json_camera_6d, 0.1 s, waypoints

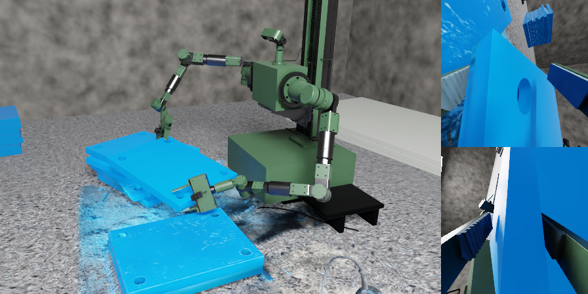R -314 -28 2160, 10 70 -71, -44 67 60, 60. L -182 234 1691, -94 31 10, -32 -94 -7, 86. Camera 965, 0 -94 -34
{"right": {"position": [-0.314, -0.028, 2.160], "rotation": [-0.893, -0.250, -0.375, -0.439, 0.673, 0.596], "gripper": 0.060}, "left": {"position": [-0.182, 0.234, 1.691], "rotation": [-0.076, 0.101, -0.992, -0.321, -0.944, -0.072], "gripper": 0.086}}

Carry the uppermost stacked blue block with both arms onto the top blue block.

{"right": {"position": [-0.311, -0.030, 2.158], "rotation": [-0.902, -0.245, -0.355, -0.421, 0.679, 0.601], "gripper": 0.071}, "left": {"position": [-0.182, 0.233, 1.691], "rotation": [-0.071, 0.096, -0.993, -0.308, -0.949, -0.070], "gripper": 0.086}}
